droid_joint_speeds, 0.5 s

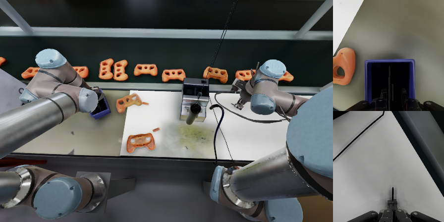R joints 71 -79 131 -142 -90 103, 444 -365 16, 0 0 -100, 85 -53 0, 2. L joints 78 -91 131 -130 -90 -39, 413 402 77, 0 0 -100, -47 88 0, 26. Camera 78 -3 757, 40 3 -92, 4 -100 -2

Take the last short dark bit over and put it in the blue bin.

[0.00, -0.05, -0.02, 0.07, 0.00, 0.00, 1.00, 0.00, 0.00, 0.00, 0.00, 0.00, 0.00, 0.70]
